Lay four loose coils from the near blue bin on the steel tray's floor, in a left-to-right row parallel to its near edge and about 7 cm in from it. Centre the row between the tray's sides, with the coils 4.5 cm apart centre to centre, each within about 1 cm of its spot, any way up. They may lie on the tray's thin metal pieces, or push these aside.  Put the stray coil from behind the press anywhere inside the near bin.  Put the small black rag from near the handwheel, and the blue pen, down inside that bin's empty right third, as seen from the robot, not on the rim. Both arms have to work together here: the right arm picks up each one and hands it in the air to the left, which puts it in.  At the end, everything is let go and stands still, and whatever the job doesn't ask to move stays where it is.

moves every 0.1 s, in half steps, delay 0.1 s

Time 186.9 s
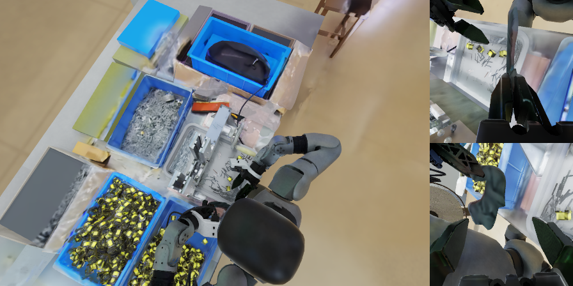C575 R517677253439540432495584553077e586643288 L500675243554577534489547412002e471630181

R507492508 L481490483497502502499
R508490509504502502500 L476488479
R506490510 L476486479
R508490509504502502500 L475486478498502501499
R509490511 L475488478
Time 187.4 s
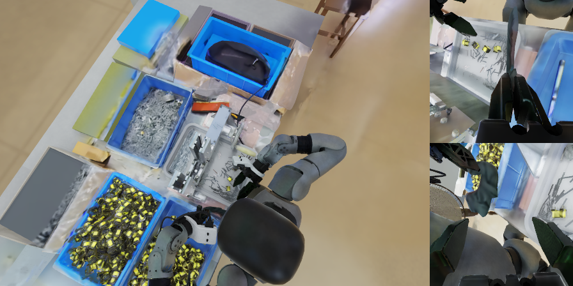C575 R519675255437540433495583555077e588641286 L495673238553578532488545411002e472629178

R509490511504502502500 L475488478496502500499
R505492509 L482490485
R505492509502502503500 L482492485
R508490509 L480492482498500501499
R509488511503504501500e510478489 L475494478497500502499
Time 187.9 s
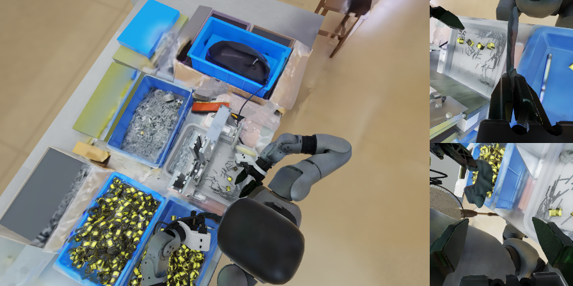C575 R520673256436540435494583556077e590638284 L491672234553579529486542410002e474628176

R509486511504502502500e508476490 L477494477497502502499
R505484513503504505500 L476494475497502502499
R505484513503504505500 L476494475
R504490511 L482496481497500499499
R508488514504502500500 L481502483496500500499
